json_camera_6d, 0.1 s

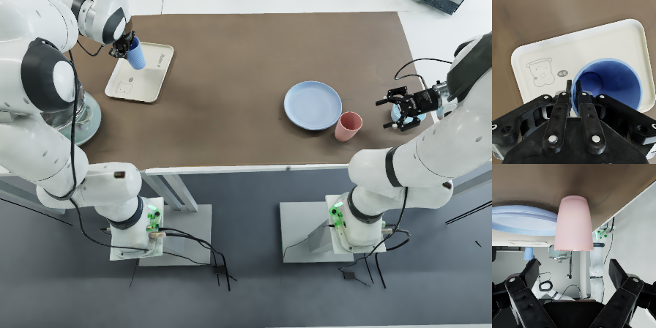R 455 -166 948, -90 25 36, 10 91 -39, 88. L -460 -414 1057, -27 22 94, 41 -85 32, 8. Camera 930, 0 -40 -92
{"right": {"position": [0.455, -0.166, 0.948], "rotation": [0.428, 0.316, 0.847, 0.102, 0.914, -0.393], "gripper": 0.088}, "left": {"position": [-0.460, -0.414, 1.057], "rotation": [-0.871, -0.472, -0.139, 0.412, -0.854, 0.318], "gripper": 0.008}}

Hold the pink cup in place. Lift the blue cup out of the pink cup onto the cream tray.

{"right": {"position": [0.455, -0.166, 0.948], "rotation": [0.428, 0.317, 0.846, 0.101, 0.914, -0.393], "gripper": 0.088}, "left": {"position": [-0.463, -0.400, 1.086], "rotation": [-0.866, -0.473, -0.160, 0.410, -0.857, 0.313], "gripper": 0.000}}
